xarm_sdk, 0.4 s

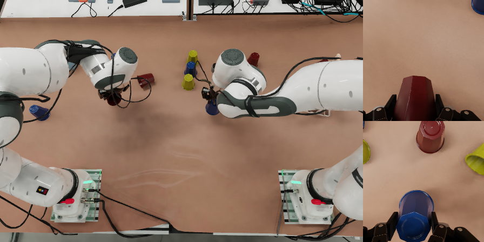R 356 -112 129, 1 2 -100, -33 -94 -2, 54. L 410 384 100, 0 47 -88, 51 -76 -41, 63. Camera -52 24 1048, 33 2 -94, 0 -100 -2
right.set_servo_cartesian([355.8, -112.0, 129.2, -178.6, 0.0, -19.2])
right.set_gripper_position(525)
left.set_servo_cartesian([410.4, 384.1, 99.6, -155.3, -13.9, 27.6])
left.set_gripper_position(609)

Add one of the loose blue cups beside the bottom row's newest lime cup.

right.set_servo_cartesian([421.4, 5.0, 113.3, -180.4, 0.0, -10.1])
right.set_gripper_position(143)
left.set_servo_cartesian([420.9, 318.6, 82.9, -175.9, -29.4, 54.6])
left.set_gripper_position(222)
